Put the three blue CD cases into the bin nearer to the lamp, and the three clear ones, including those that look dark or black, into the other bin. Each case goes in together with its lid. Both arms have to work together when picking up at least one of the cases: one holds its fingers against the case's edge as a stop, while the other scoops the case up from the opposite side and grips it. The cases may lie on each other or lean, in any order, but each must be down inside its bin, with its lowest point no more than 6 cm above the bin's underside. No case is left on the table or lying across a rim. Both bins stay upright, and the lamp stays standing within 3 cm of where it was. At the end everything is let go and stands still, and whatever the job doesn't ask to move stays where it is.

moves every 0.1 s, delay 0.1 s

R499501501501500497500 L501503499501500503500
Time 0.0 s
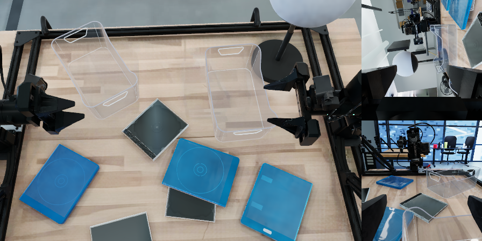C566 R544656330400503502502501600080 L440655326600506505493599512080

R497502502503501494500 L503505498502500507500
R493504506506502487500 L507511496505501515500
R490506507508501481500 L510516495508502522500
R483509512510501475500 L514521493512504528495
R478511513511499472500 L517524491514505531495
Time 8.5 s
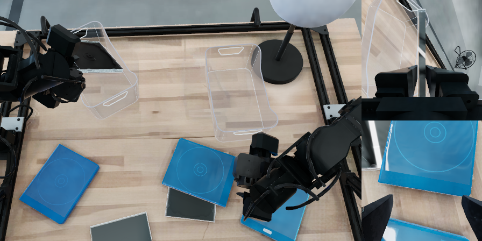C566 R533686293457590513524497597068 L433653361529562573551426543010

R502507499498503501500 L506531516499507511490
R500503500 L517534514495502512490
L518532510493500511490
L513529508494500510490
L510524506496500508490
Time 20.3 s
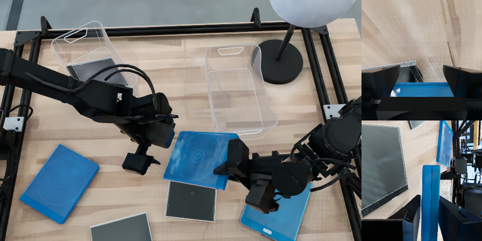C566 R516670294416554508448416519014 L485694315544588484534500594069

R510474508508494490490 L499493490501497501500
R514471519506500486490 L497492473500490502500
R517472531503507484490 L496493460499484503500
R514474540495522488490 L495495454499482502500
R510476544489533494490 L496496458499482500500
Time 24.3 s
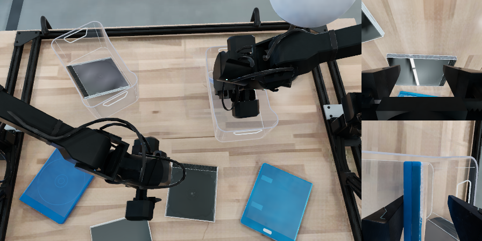C566 R529670356475584549492448585040 L484692292545589498505500600069

R517541464457499497505
R516544466463499497500
R512540470469499498500
R507524484484499499500
R506512493493500498500
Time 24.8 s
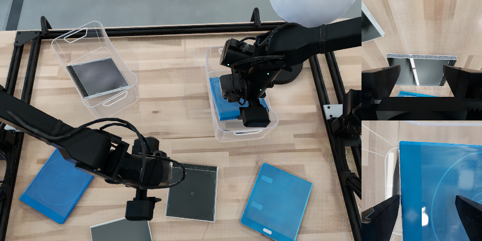C566 R536688340480597486490512599055 L484692292545589498505500600069

hold
hold
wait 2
R501492501
R501485501
R502468502
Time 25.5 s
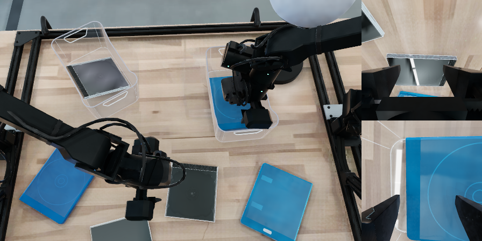C566 R538688339482597483491516598055 L484692292545589498505500600069

R504454502
R503451500
R503457497501499500500
R496473480505495501500
R490487464509492502500
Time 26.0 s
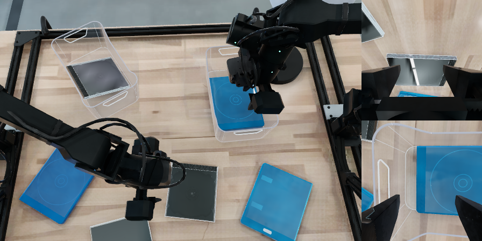C566 R538668338482597484489515598055 L484692292545589498505500600069

R483498446512491505506
R479501438513492508506
R478513432509499510510
R478522433506506511507
R479534437500514511508
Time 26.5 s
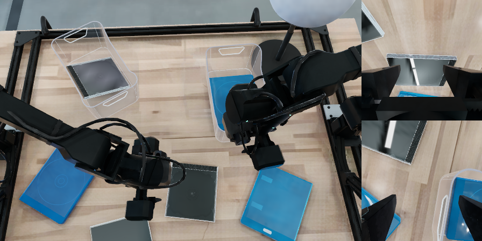C566 R530670310470596499479494598063 L484692292545589498505500600069

R481541442496520511500
R485540454494520509500
R488535462494517508500
R493525478496510506500
R497519489498506503500
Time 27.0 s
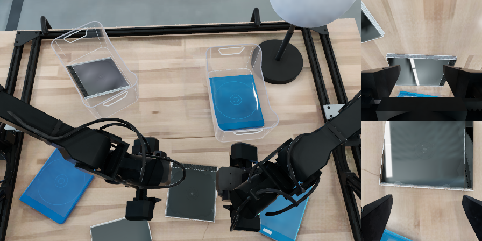C566 R523688285455589504508499600069 L484692292545589498505500600069

R499509496
R500504499
hold
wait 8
R500509500 L500509500
R500518501 L500518501
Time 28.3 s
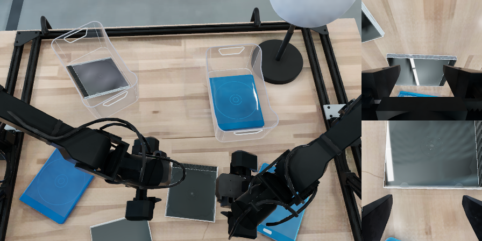C566 R523692284454589505511500599069 L484692292545589498505500600069

R500522501 L499522501
R499520500 L500520501
R500515500 L500514500
R500510500 L501509500
R497505500 L505504499
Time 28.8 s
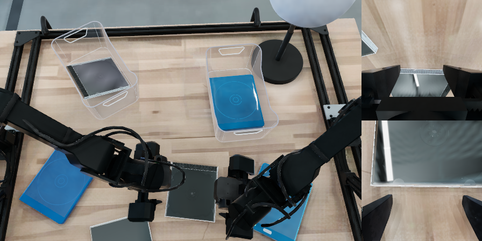C566 R523700284454589505511500599069 L484701292545589498505500600069

R493501501 L510502499
R493500501 L513499499
R496500500 L511499499
L507497498498497498500
R498498500 L504494499496495496500
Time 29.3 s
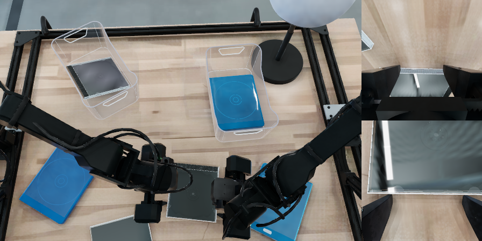C566 R521702284455589505511500599069 L487702292544590498505500600069

R498498501 L503490499489494490500
R498499501 L503487500484493484500
R498499501 L506487499478503483500
R498499501 L510487498475512484500
R498499501 L510489498475520489500
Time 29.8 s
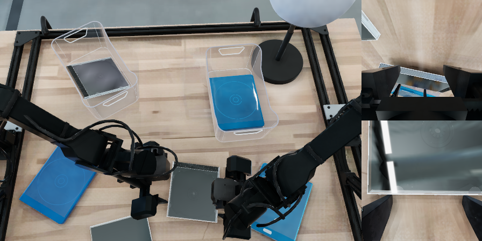C566 R522702284455589505510500599069 L488699291560577479504523597069

R497498501 L508491497477523492500
R497498501 L498494499481517497500
R498499500 L488496500485511500500
L494490501484497508500
L504481501481487514500
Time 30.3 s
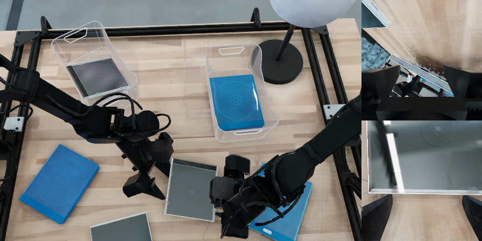C566 R520701284454589505511500599069 L488695290556557440529554579069

L517479502476470521500
L523483504473458524500
L524487507471451522486
L523489510473449518486
L515496509479456511471
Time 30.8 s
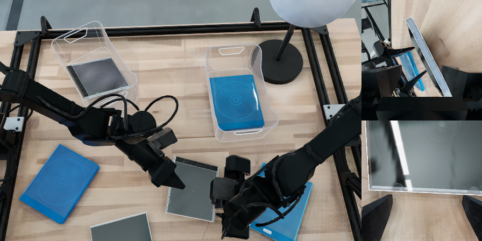C566 R521701284454589505511500599069 L497688292573554458464582544060

L509500507484462506478
L502504505493474502463
L499505504498482500474
L498502502501492500474
L500499501500498500487
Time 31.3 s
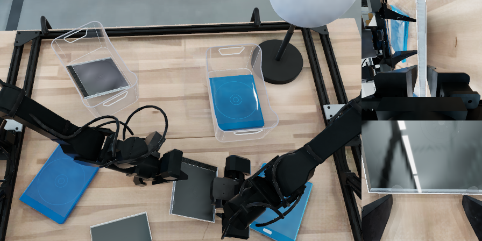C566 R521701284454589505511500599069 L500689295583554489446584507011

R504497500 L501493501500500500490
R508492499 L500489501500500500490
R512483499 L500479499500500499490
R515476499 L500473500
R510484499 L500481501
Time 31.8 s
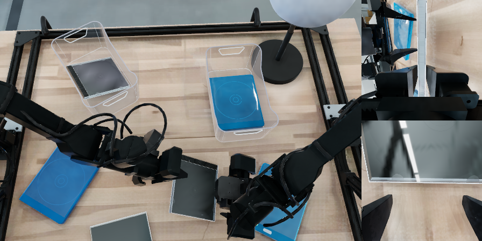C566 R524697284454589505511500599069 L500683295583555490446584507010

R503494499 L500493500
hold
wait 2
R503495499 L499493503
R506491499500501499500 L497485505500500501490
R524490493499506497500 L486477521501500503490
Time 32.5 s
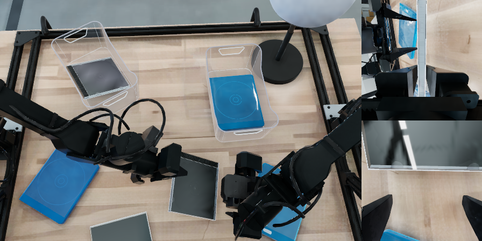C566 R526693284454589505511500599069 L499679296583555490446584507010

R540493490498510494500 L477472536501500505490
R559495485498513492507 L466475549501500506490
R568496483498514491507 L460477555502499505490
R572498483498513492508 L457479558502497504490
R570500485498513494500 L457478558502495502490
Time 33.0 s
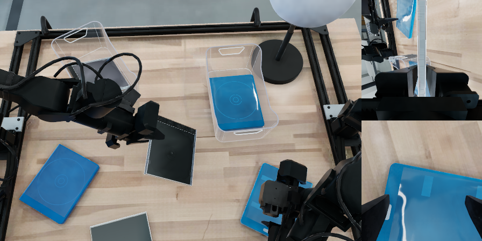C566 R551689277465593511530500595076 L484666316579561492439579507010

R560501488498510496500 L456479557501491501490
R550501489498509496500 L456479556500488500490
R530505494499506497500 L454482554496484499490
R516508496499503499500 L453484554493481498490
R505507499 L451490552493478499490
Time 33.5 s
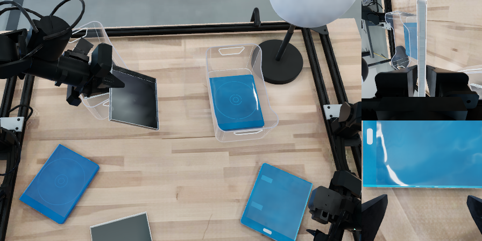C566 R575689273472595514544500590079 L461655344578562507439579492010

R502503500 L449494551494476500490
L447502550497477503490
L446507549500479507490
L456515539502485509490
L467520532503489509490
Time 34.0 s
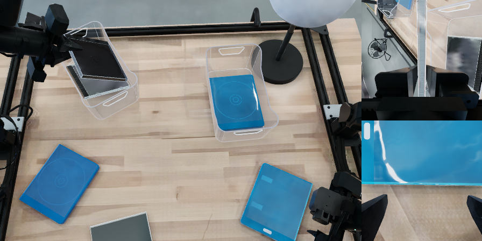C566 R576691273472595513544501590079 L434655368568566533444575465010

L490530521502495506490
L507538514500498504490
L513537507499500502490
L509533505499500502490
L505528504499500502490
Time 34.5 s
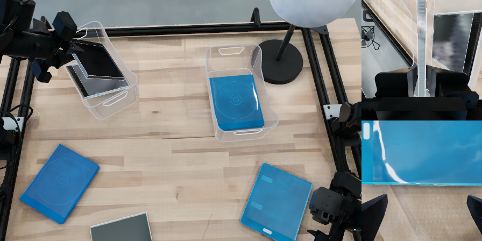C566 R576691273472595513544500590079 L431671376559571537440570462010

L504524503
L502517501499500501490
L501512501
L504502502499500501524
L506494502499500502524
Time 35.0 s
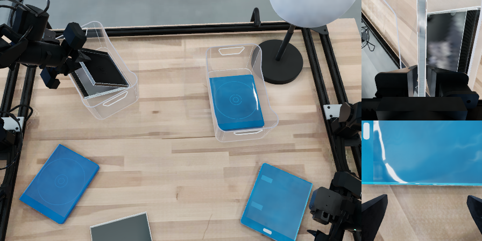C566 R576691273472595513544500590079 L433680377558573536438568461012

L503493496497500506535
L497498490494499511519
L491505484491499515514
L487507480490500517505
L487508481491500515500
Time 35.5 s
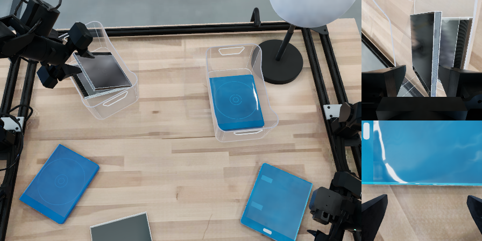C566 R576691273472595513544500590079 L432679372545585528428553455052

L489507485493500512500
L495504492496500506500
L498501498
hold
hold
